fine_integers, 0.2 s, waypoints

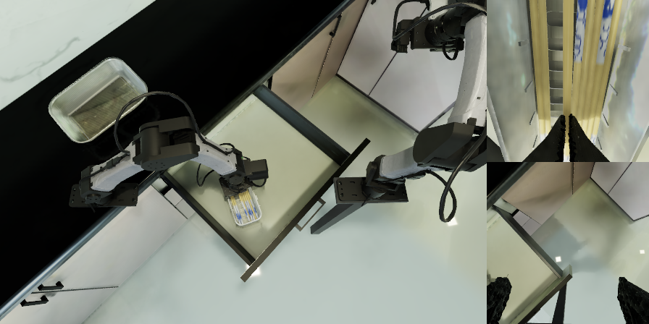R 277 -440 313, 45 2 -90, 0 -100 -3, 94. L 55 6 -142, 0 0 -100, 35 -94 0, 6. Camera -242 -26 894, 36 1 -93, -2 -100 -1
27695,-43989,31272,-30342,64,-7126,9400,5543,580,-14239,30901,5535,1,587

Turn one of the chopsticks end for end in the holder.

27690,-43984,31277,-30339,68,-7126,9400,5264,1013,-16250,31122,5572,-70,352
